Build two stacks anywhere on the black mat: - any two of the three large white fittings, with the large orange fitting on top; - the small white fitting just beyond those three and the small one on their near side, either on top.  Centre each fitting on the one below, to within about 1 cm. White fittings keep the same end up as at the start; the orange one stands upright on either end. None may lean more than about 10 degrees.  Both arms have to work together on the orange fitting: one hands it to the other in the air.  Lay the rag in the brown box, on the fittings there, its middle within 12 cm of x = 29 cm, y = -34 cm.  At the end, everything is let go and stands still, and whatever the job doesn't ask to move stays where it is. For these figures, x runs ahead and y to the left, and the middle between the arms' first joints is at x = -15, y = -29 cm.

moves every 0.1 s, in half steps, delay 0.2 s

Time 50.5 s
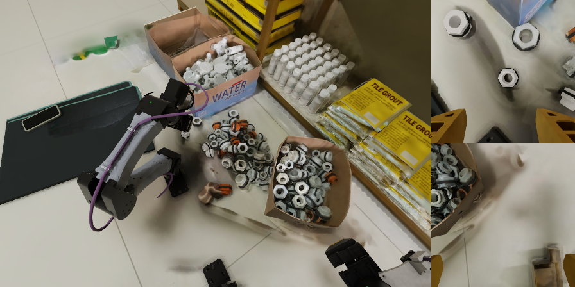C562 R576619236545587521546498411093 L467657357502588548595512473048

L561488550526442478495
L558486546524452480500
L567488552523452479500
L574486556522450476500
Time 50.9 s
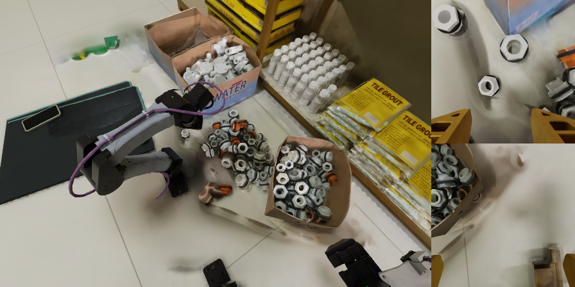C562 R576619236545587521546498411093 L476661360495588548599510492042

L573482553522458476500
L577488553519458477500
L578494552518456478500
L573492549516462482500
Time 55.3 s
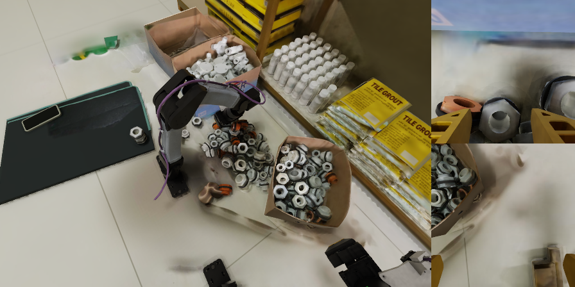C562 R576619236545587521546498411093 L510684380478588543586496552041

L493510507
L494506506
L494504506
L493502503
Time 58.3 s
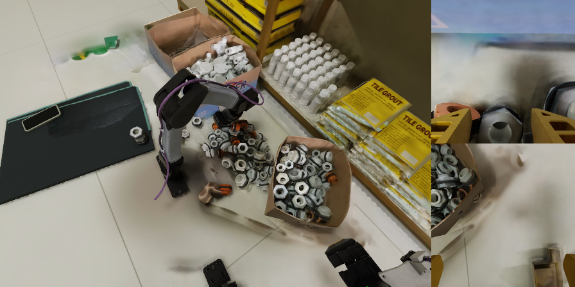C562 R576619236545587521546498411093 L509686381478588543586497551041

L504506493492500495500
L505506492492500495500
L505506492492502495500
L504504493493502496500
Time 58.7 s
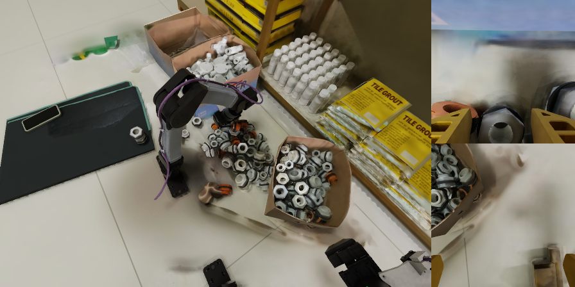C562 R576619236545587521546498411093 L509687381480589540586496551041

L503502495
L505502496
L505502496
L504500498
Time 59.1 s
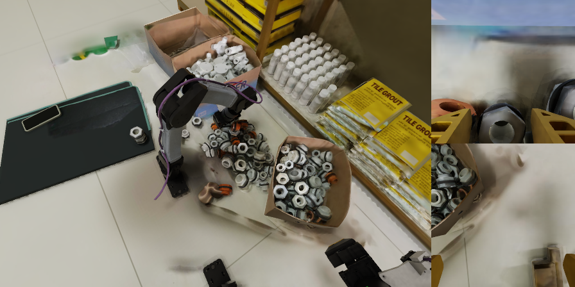C562 R576619236545587521546498411093 L509687380481591538586497551041

L504500498
L504500498
L504500498
L505500496
L504500498
L504500498
L504500498
L504500498
L504500498
L504500498
L504500498
L504500498
hold
hold
hold
L504500498
L505500496
L505500496
L506500494
L505500496
L505500496
L504500498
L505500496
L505500496
L505500496
L504500498
L504500498
L504500498
L504500498
L504500498
L504500498
L504500498
L504500498
L504500498
L504500498
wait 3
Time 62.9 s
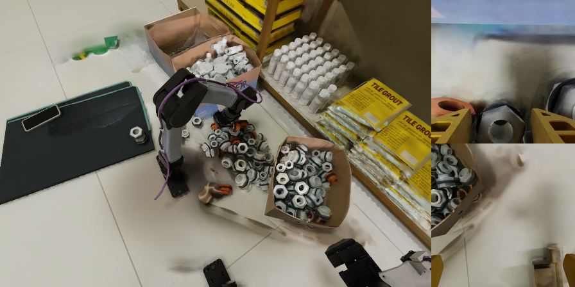C562 R576619236545587521546498411093 L510687380482591538586496552041

hold
hold
hold
hold
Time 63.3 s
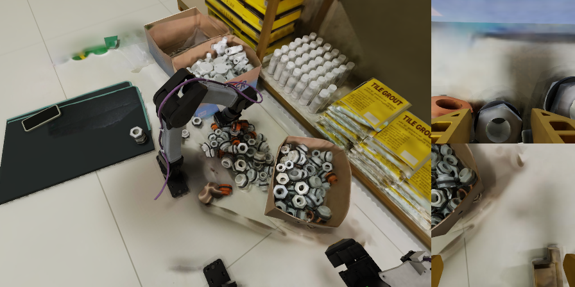C562 R576619236545587521546498411093 L510687380482591538586496552041

L498500499502500501495
L498500499501500503495
L497502498501500503490
L497502498500500500490
L498502499500500500490
L500502500501500498490
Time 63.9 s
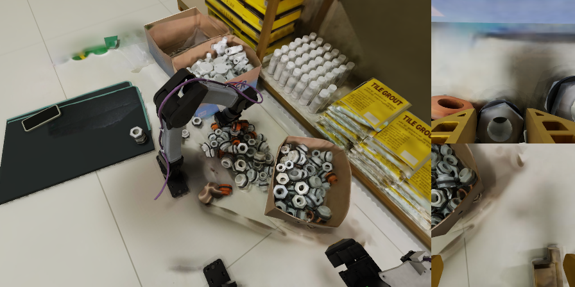C562 R576619236545587521546498411093 L510687380481591538586497551032

L502502501501500498495
L502502501501500498495
L502502501501500498495
L502502501501500498505
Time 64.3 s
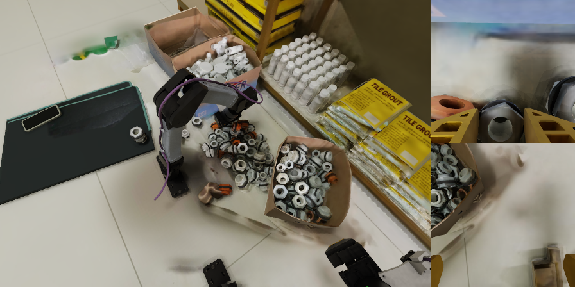C562 R576619236545587521546498411093 L510687380481591538586497551030

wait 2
L501490503504500500500
L500480504508500503500
L498460506515500507500
L497442508521500508500
L485414498517498506500
L464392489514496504500
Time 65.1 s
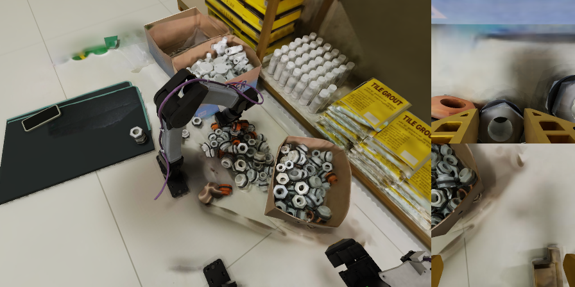C562 R576619236545587521546498411093 L510686380480590540586497550030

L439396473512496503500
L419414463511494505500
L406440455507494507500
L394464447504494512500
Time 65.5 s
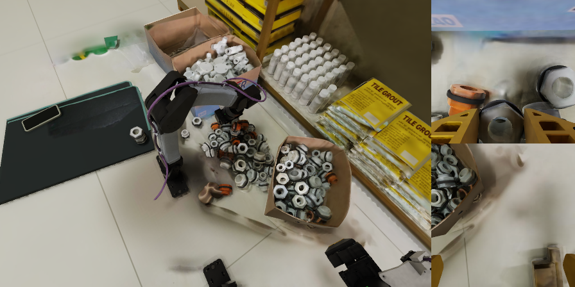C562 R576619236545587521546498411093 L509676377482588544587493549030

L394472447505494510500
L398472448506494509500
L399472450507494507500
L397474454506494509500
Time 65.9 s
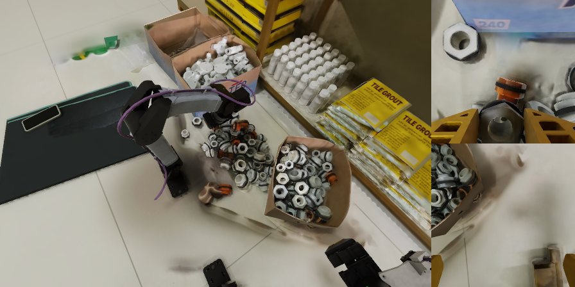C562 R576619236545587521546498411093 L497671368482588543587494549030

L396478456506494509500
L388482467504494509500
L382484480504496509500
L380486488501496510500
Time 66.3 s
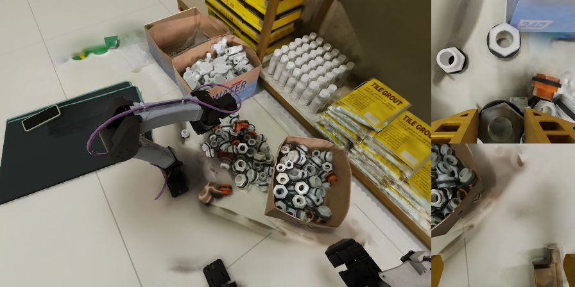C562 R576619236545587521546498411093 L486669360483588544587492549030

L382490499500500512500
L388494510497504512500
L392498517495508511500
L402498524496512510500
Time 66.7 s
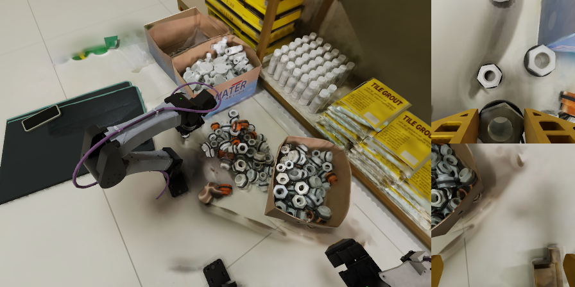C562 R576619236545587521546498411093 L470667359482588544584491554030

L411496532498516506500
L418494540504520505500
L419492546507520504500
L420490549507520504500
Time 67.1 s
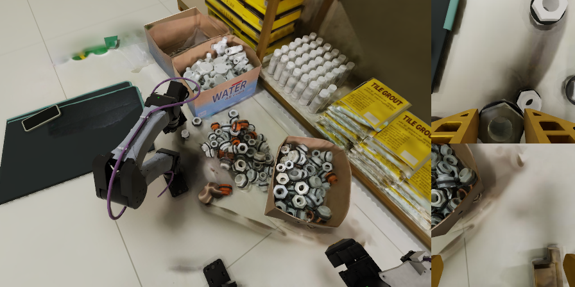C562 R576619236545587521546498411093 L453668360478591536581496558030

L419488553508520505500
L414486557508518505500
L410474564515518507500
L405464568518514509500
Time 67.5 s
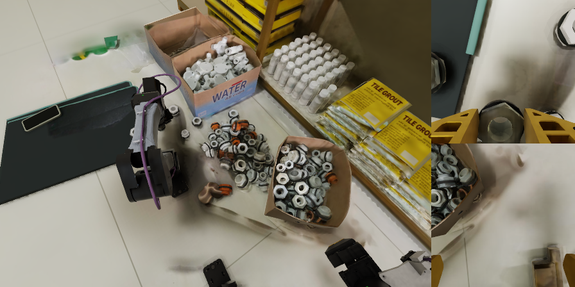C562 R576619236545587521546498411093 L441670363481593531582497557030

L401460567520514513500
L398464564519512512500
L394466559516510512500
L397474555516508512500
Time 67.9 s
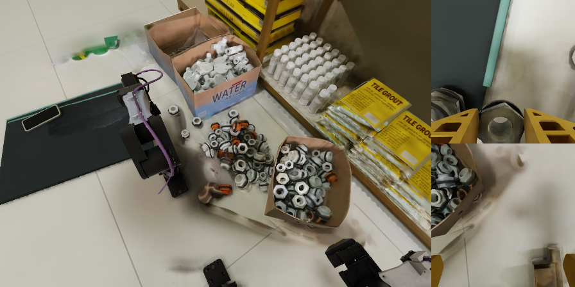C562 R576619236545587521546498411093 L429671369485594530584496555030

L401480551515506514500
L413484544515504514500
L422484538513504513500
L439476530515502514500
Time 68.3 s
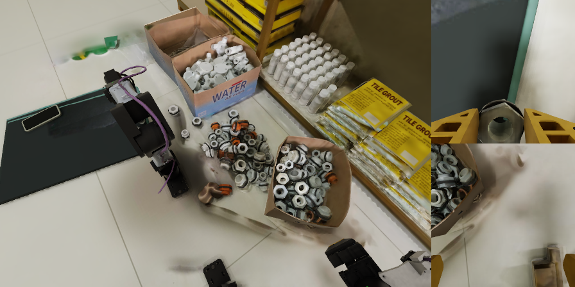C562 R576619236545587521546498411093 L417672375487594530585494553030

L450482523514502516500
L458488518514500516500
L460496515513498513500
L463502510510498511500
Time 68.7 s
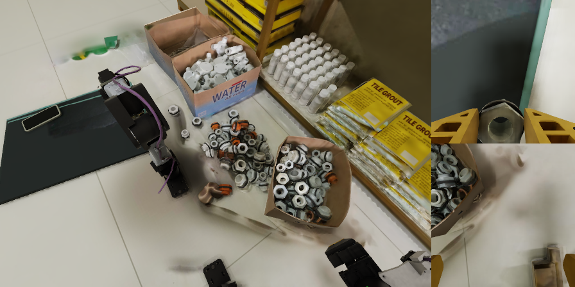C562 R576619236545587521546498411093 L412674378487594532586494551030

L466506505508498510500
L470510502508498510500
L471510501508496510500
L471508501508496510500
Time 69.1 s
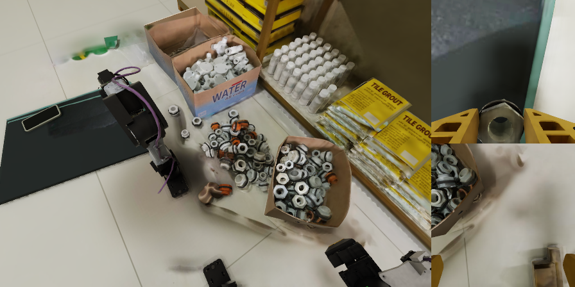C562 R576619236545587521546498411093 L411675380486593533586495550030

L470500502508496510500
L470494502508496510500
L471492501508496510500
L472492499506496509500
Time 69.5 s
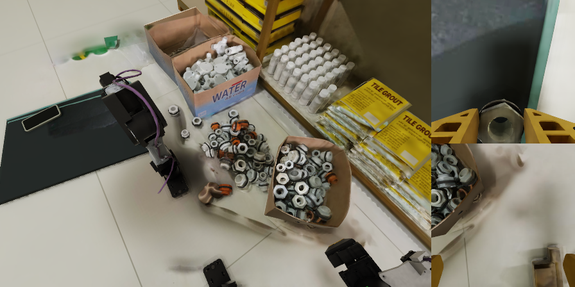C562 R576619236545587521546498411093 L410678380486593534587495550030

L473492497506496509500
L473492497506496509500
L473492497506496509500
L475492498506496509500
L475492498506496509500
L475492498506496509500
L475492498506496509500
L476492497506496509500
L478492498505496508500
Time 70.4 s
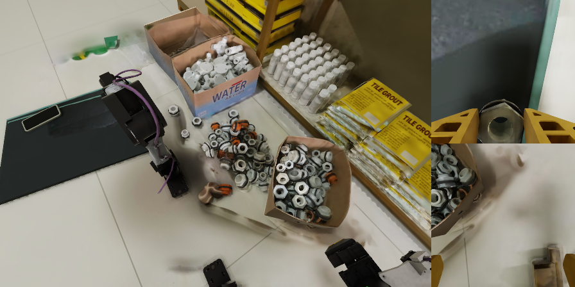C562 R576619236545587521546498411093 L410678380486593534586495550030

L484490499504498505500
L487490501504500505500
L488490500
L490490501
